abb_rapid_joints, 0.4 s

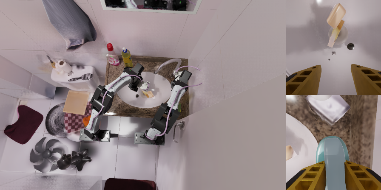R joints -26 105 73 -37 -1 -29, 372 -372 228, 34 -15 -93, 3 -99 17, 26. L joints -33 131 101 -52 9 77, 378 -85 166, 2 -20 -98, -94 34 -9, 52. Camera 15 -142 1248, 26 1 -97, 6 -100 0
T_ROB_R: MoveAbsJ [-26.5,104.7,72.9,-36.7,-1.0,-29.5], vmax, fine, tool0;
T_ROB_R: g_MoveTo 26.1;
T_ROB_L: MoveAbsJ [-32.9,131.4,101.2,-52.4,9.0,77.2], vmax, fine, tool0;
T_ROB_L: g_MoveTo 51.5;

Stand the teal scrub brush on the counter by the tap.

T_ROB_R: MoveAbsJ [-26.4,107.1,71.9,-32.3,-2.1,-30.0], vmax, fine, tool0;
T_ROB_R: g_MoveTo 0.0;
T_ROB_L: MoveAbsJ [-36.0,151.7,126.9,-66.3,9.6,99.6], vmax, fine, tool0;
T_ROB_L: g_MoveTo 48.2;
